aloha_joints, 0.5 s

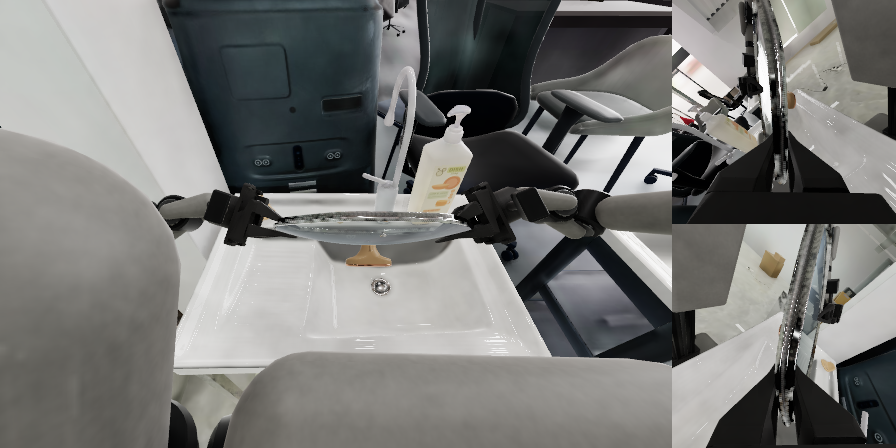R joints -68 58 -94 -81 44 -78 -60, 350 -109 182, -34 91 -25, 71 42 57, 12. L joints -52 71 -76 -91 39 -75 -58, 353 138 182, -21 -96 -19, -75 28 -60, 12. Torso joints 560. Base. Camera 65 58 500, 69 2 -72, 2 -100 0
[-0.911, 1.237, -1.333, -1.593, 0.685, -1.306, -1.019, 0.14, -1.192, 1.016, -1.637, -1.422, 0.772, -1.355, -1.050, 0.13, 0.560, 0.000, 0.000, 0.000]

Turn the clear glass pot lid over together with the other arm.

[-0.878, 1.264, -1.358, -1.659, 1.094, -1.024, -1.399, 0.00, -1.113, 1.057, -1.598, -1.519, 1.192, -1.050, -1.485, 0.00, 0.560, 0.000, 0.000, 0.000]
